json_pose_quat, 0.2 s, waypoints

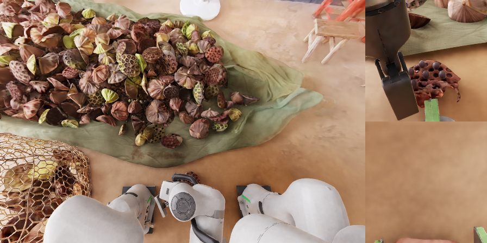R 61 76 27, 0 1 -100, 82 57 0, 87. L -8 2 103, 87 28 -40, 31 -95 0, 0. Camera 172 76 779, 32 0 -95, 0 -100 0
{"right": {"position": [0.061, 0.076, 0.027], "rotation": [0.003, -0.466, -0.885, -0.001], "gripper": 0.087}, "left": {"position": [-0.008, 0.002, 0.103], "rotation": [0.086, -0.826, -0.130, -0.542], "gripper": 0.000}}

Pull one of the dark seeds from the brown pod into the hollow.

{"right": {"position": [0.062, 0.075, 0.058], "rotation": [0.001, -0.468, -0.884, 0.001], "gripper": 0.088}}
